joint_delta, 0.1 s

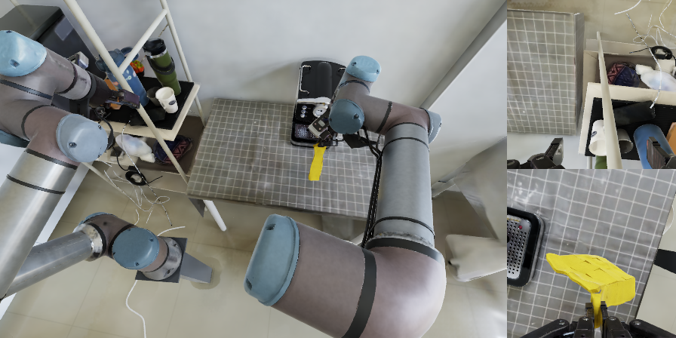R joints 71 -107 116 -97 -84 -118, 390 -270 256, 0 12 -99, -99 -16 -2, 9. L joints 72 -127 112 -103 -81 -15, 377 361 434, 49 -1 -87, 1 100 0, 88. Camera -107 -86 930, 49 6 -87, 7 -100 -4

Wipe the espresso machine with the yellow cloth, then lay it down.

R704495514468470750491 L500500500500500500501
